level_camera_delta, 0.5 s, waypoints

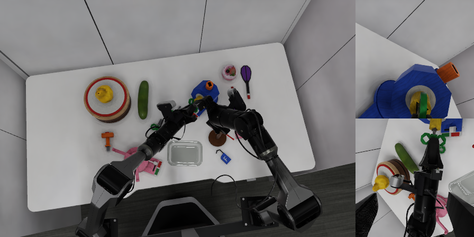R 86 956 289, -49 78 39, 53 61 -59, 77. L 56 1132 365, 61 34 72, 68 -69 -24, 6. Camera 1257, 0 96 27, 100 0 0

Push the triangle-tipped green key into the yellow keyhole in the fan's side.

R500500500500500500501 L499501500567535577494
